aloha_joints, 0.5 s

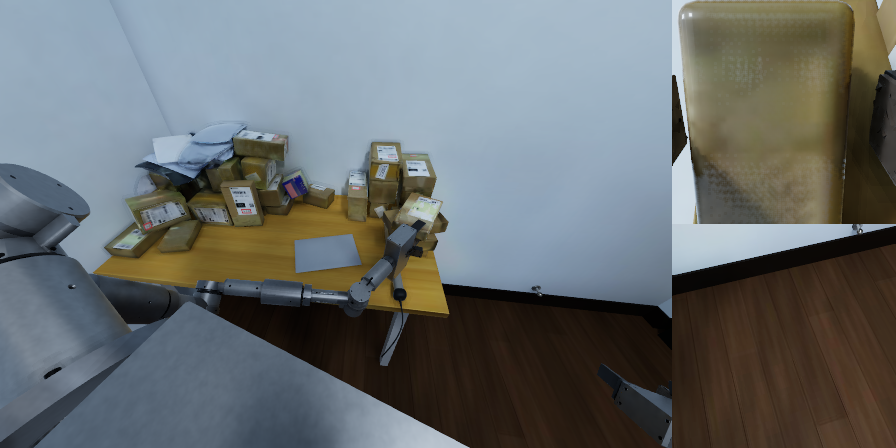R joints 60 -105 -67 -133 31 54 -10, 440 -453 119, 78 -2 -62, -2 -100 1, 78. L joints 56 106 -41 -71 71 49 -11, 667 6 158, 95 -31 0, 0 0 -100, 61. Torso joints 170. Base. Head 24 40. Camera 76 22 645, 69 31 -65, 41 -91 0
[0.979, 1.849, -0.713, -1.242, 1.236, 0.852, -0.185, 0.78, 1.055, -1.830, -1.175, -2.314, 0.546, 0.941, -0.177, 1.00, 0.170, 0.000, 0.000, 0.000, 0.420, 0.699]

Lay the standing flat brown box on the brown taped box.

[1.193, 1.732, -0.765, -1.753, 0.810, 0.845, 0.177, 0.89, 1.055, -1.830, -1.175, -2.313, 0.546, 0.941, -0.177, 1.00, 0.170, 0.000, 0.000, 0.000, 0.418, 0.698]
